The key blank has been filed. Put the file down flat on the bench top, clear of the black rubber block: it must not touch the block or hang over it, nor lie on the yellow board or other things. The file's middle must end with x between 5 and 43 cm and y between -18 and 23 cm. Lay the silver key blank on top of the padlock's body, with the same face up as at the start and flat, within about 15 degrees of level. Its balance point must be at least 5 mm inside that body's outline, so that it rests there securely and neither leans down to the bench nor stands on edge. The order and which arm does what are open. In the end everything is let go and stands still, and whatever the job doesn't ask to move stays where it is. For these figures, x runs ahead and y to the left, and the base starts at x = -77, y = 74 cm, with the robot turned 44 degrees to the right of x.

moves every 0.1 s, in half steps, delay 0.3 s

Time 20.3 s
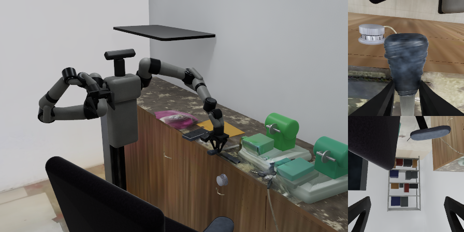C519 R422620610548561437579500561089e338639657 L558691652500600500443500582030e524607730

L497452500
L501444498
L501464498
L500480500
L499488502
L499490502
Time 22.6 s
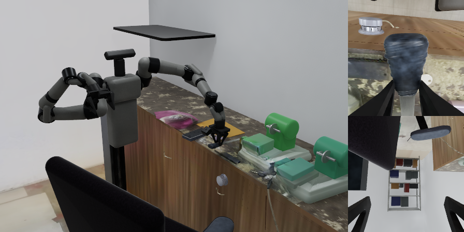C519 R422620610548561437579500561089e338639657 L560683657500600501443499582030e523603734

L595510583503496492490
L593512576502498494490
L580518566504498495490
L567524560504498495490
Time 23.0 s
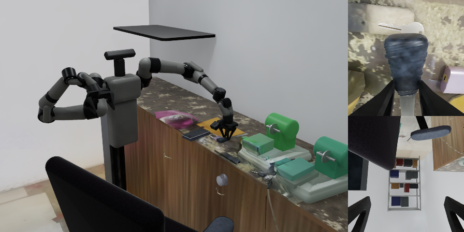C519 R422620610548561437579500561089e337639657 L575683673501600502443499582030e523602741

L532540530
L509554507
L498548496
L498532496
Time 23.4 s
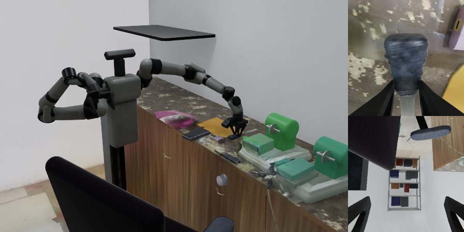C519 R422620610548561437579500561089e338639657 L591685687505600504441499581030e524605741

L503518500
L506512499
L504508501
L500506500
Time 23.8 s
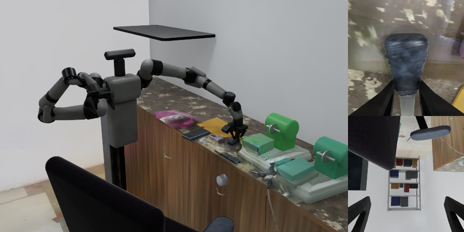C519 R422620610548561437579500561089e338639657 L591693687504600504441499581030e524609739

hold
hold
hold
hold
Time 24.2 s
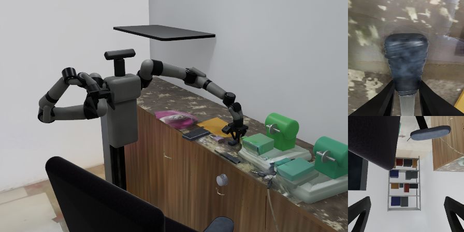C519 R422620610548561437579500561089e338639657 L591693687504600504441499581030e524609739

hold
L500502500500500500516
L499502502500500500516
L499502502500500500515
hold
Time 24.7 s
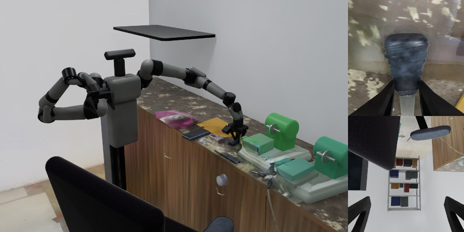C519 R422620610548561437579500561089e338639657 L592694687505600504442500581030e524609739

L500496500
L500496500
L501496498
L501472498
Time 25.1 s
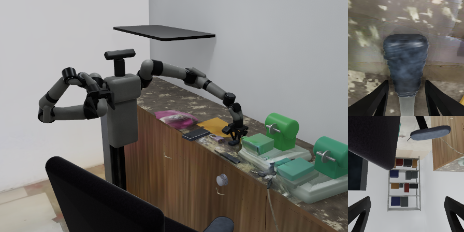C519 R422620610548561437579500561089e338639657 L592694687505600503442500581045e524609739

L500448500
L494432495500494500500
L489430489500488500500
L476456479499470502500
L467474471499454502500
L457488464498450503500
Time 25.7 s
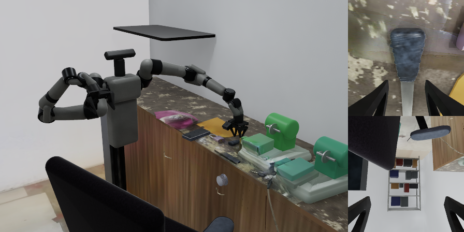C519 R422620610548561437579500561089e338639657 L591686686505600503440501580045e524605741

L455488457498450503500
L453490450496450502500
L453490447494450501500
L453490450496450502500
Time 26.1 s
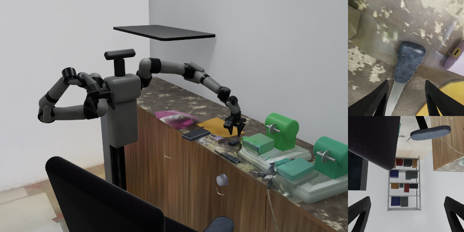C519 R422620610548561437579500561089e338639657 L584682681503600505414500550045e523602739

L454492451496450502500
L454492448496450502500
L453492447496450502500
L452498452496450502500
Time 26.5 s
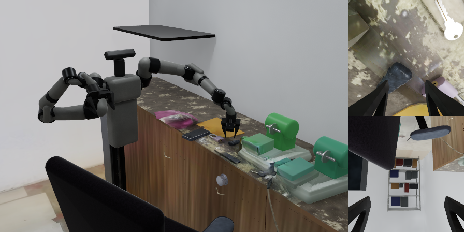C519 R422620610548561437579500561089e338639657 L577682674501600504402501518045e524604734

L451504459498450503500
L452514464499454504500
L452522464498460506500
L476528479499472502500
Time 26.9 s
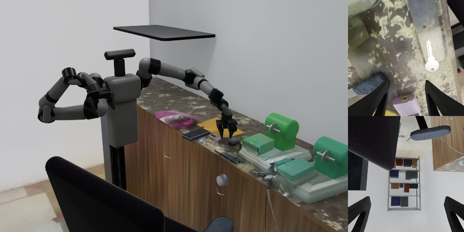C519 R422620610548561437579500561089e338639657 L570679665502600501402502479045e524609726

L491532485497486500500
L490532497e496494489
L490520503e496482492
L499488494
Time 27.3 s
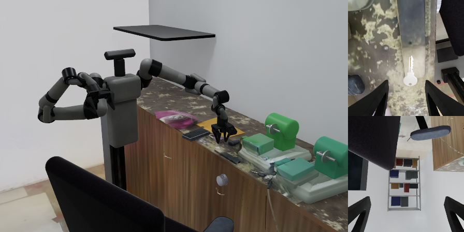C519 R422620610548561437579500561089e338639657 L564683659501600500409501459045e524615719

L501478486
L496490492
L497494495
L498494496
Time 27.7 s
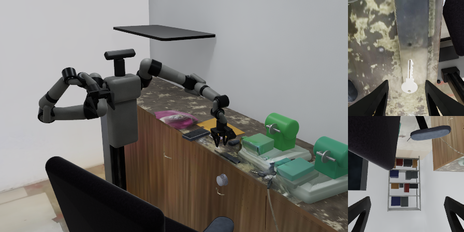C519 R422620610548561437579500561089e338639657 L563688660501600502409501458045e524615719

L498494496
L498494496
L500496497
hold
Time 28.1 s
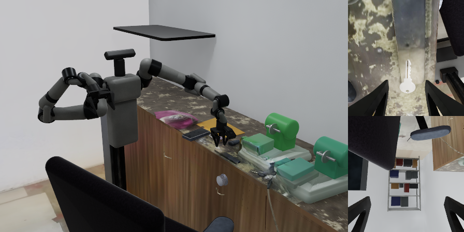C519 R422620610548561437579500561089e338639657 L563687660500600501409500458045e524614719

hold
hold
hold
L502508501500500500479
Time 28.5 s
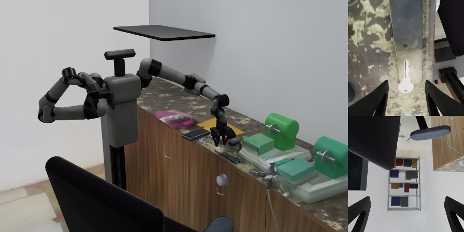C519 R422620610548561437579500561089e338639657 L562687659499600500409499458045e524614719

L502518501500502500479
L498524503502502501482
L496526505502502501494e494484488
L495524506e493478487
L499506502
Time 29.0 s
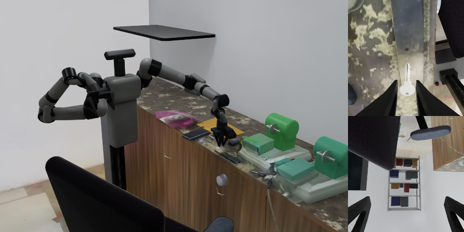C519 R422620610548561437579500561089e338639657 L563688659500600499409499459021e524614718

L501494496
L496502499
L496502502
L496502502
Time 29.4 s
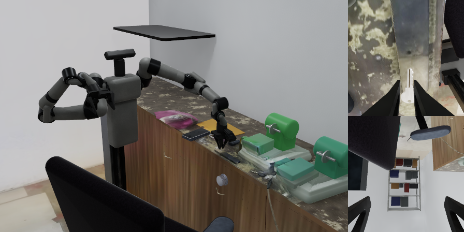C519 R422620610548561437579500561089e338639657 L563691660501600499409500459016e523612717

L496502502
L496502502
L496502502
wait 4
L499502502
L499504502
L499506502
L499508502e495486491
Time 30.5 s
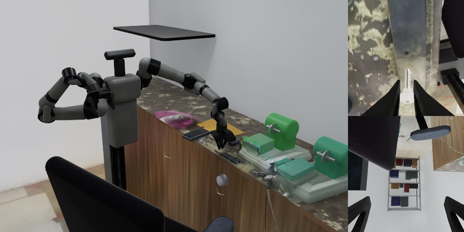C519 R422620610548561437579500561089e338639657 L563692659500600499409499459016e523612717

L499506502e494482488
L500500500 B500500500
L500500500
hold
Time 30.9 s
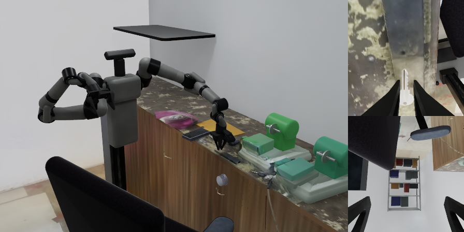C519 R422620610548561437579500561089e338639657 L562693660499600500409499459016e523612717

hold
L500502500500500500489
L500504500500500500489
L497504500
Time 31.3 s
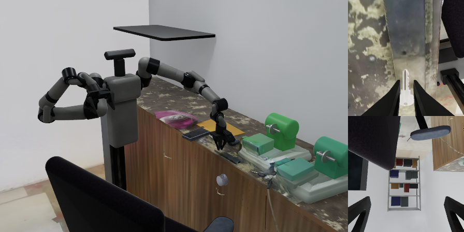C519 R422620610548561437579500561089e338639657 L562693660500600500409500459016e523610716

L497506500
L497504500e495486491
L497502500e495484491
hold
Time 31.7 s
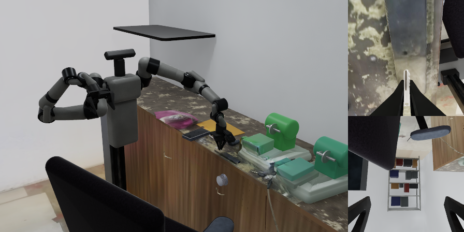C519 R422620610548561437579500561089e338639657 L562693660500600500409500459007e522610716

hold
hold
hold
hold
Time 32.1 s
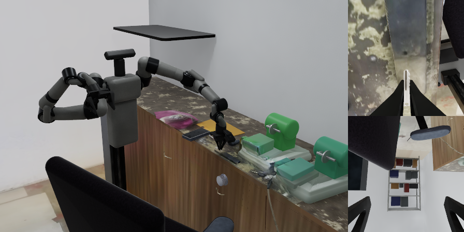C519 R422620610548561437579500561089e338638657 L562693660500600500409500459007e522608715

hold
L499478502
L499456502
L505446527
L516442548
L526464587
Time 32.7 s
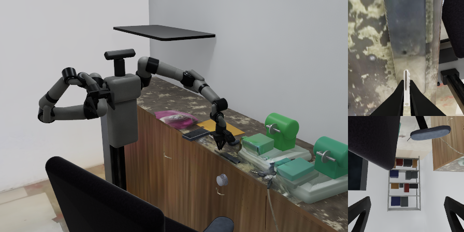C519 R422620610548561437579500561089e338638657 L562692660499600500409499459007e522607716

L528478603e496452576
L530484608e491454577
L532476599
L523490564
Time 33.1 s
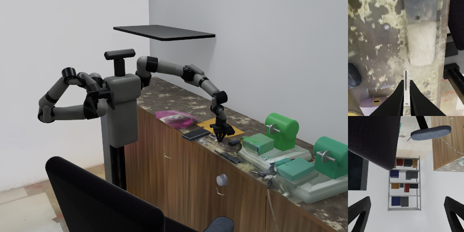C519 R422620610548561437579500561089e337638657 L563687672498600500408499460007e522601725

L515510545
L504510514
L498502503
L501492496
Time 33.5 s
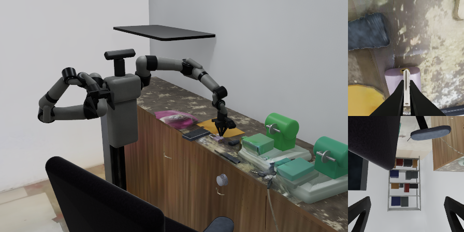C519 R422620610548561437579500561089e338638657 L568686689499600499409499458007e521595737

L501492496
L502492497
L501492496
L502492497
L503494500
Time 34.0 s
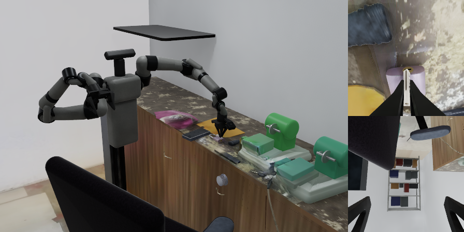C519 R422620610548561437579500561089e338638657 L568688691499600500409499458007e521596739

L502496501
L500496500
hold
hold
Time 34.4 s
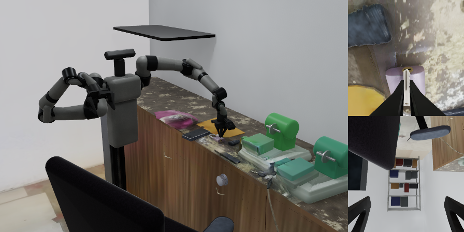C519 R422620610548561437579500561089e338638657 L568688691499600500409499459007e521596739

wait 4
L500502500
L501506498
L501508498
L503510500
L502510501
L503508500
L504506501
L504506501
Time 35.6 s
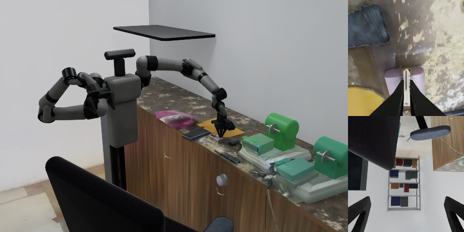C519 R422620610548561437579500561089e338638657 L567689691499600499409498459007e521596739

L506504502
L506502502
L506502502
L506502502
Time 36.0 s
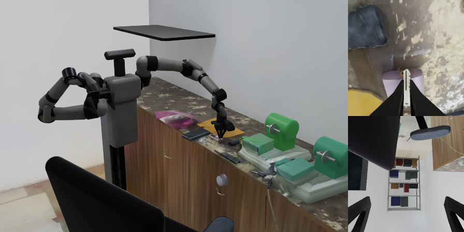C519 R422620610548561437579500561089e338638657 L567690690498600499409498459007e521597738

hold
hold
hold
L502498501500500500517
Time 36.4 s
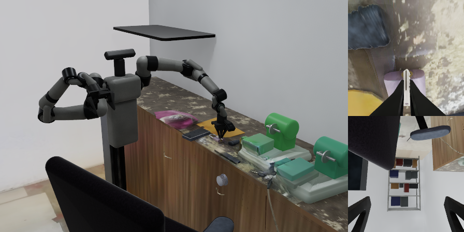C519 R422620610548561437579500561089e338638657 L567690691499600500409499459007e521597738

L502498501500500500517
L499498502500500500512
hold
hold
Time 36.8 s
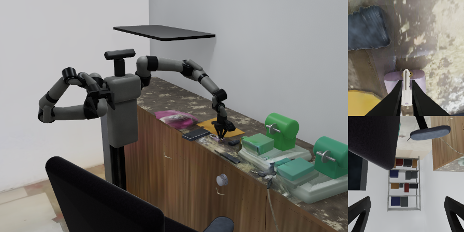C519 R422620610548561437579500561089e338638657 L568690691499600500409499459017e521597738

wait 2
L500486500500500500506
L500474500500500500506
L498470499
L494464498499500502512
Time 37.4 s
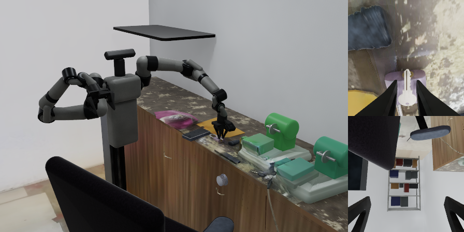C519 R422620610548561437579500561089e338638657 L568690691499600500409499459025e521597738

L490464500500502503512
L490462500500500503506
L491462498
L490464500
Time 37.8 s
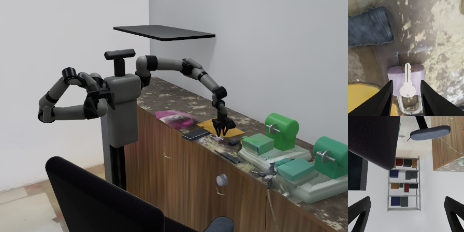C519 R422620610548561437579500561089e338638657 L568686691500600500409500459037e520595739

L491474498
L487474500499500502511
L482472501499500502511
L482466501499500502506
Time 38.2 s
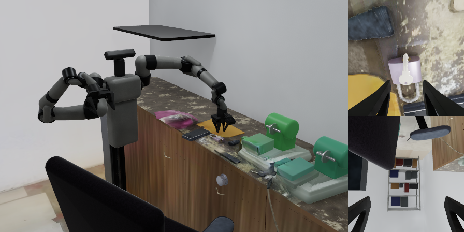C519 R422620610548561437579500561089e338638657 L567680691500600500409500459040e519592740

L485466503
L483468502
L489478501
L488478503500500500506
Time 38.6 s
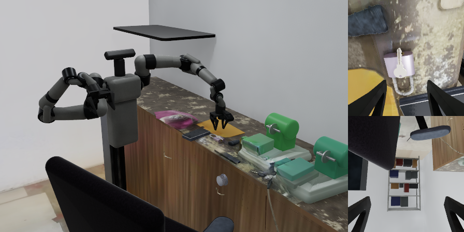C519 R422620610548561437579500561089e338638657 L564675690499600499409499459050e518590742

L483474505502500501506
L488474503e487476500
L494482501e490480497
L498488493
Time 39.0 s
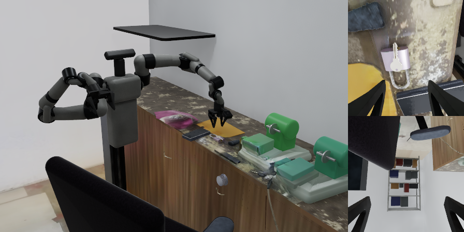C519 R422620610548561437579500561089e338638657 L562672691499600499409499459054e517588743

L497490490
L497492495
L497494495
L497494495
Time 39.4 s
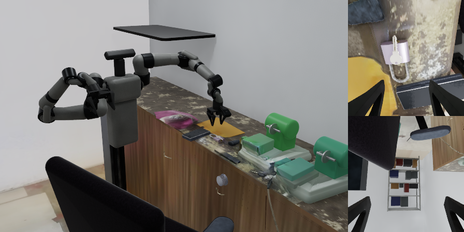C519 R422620610548561437579500561089e338638657 L561670692499600501409500459055e516585744

L498494496
L500496497
hold
hold
